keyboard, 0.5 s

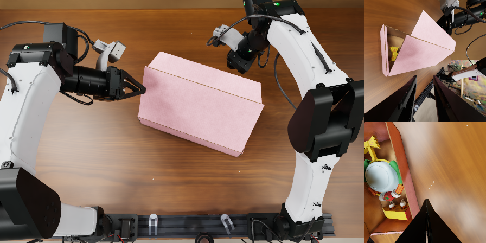R 146 667 388, -28 96 7, 53 10 84, 0. L -108 560 257, 79 61 11, 61 -75 -23, 32. Camera 788, 0 95 30, 100 0 0

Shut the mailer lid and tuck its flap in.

R> a2 f4 w15 i1 q8 j1 L> d22 r17 s16 i16 e9 j7 z30
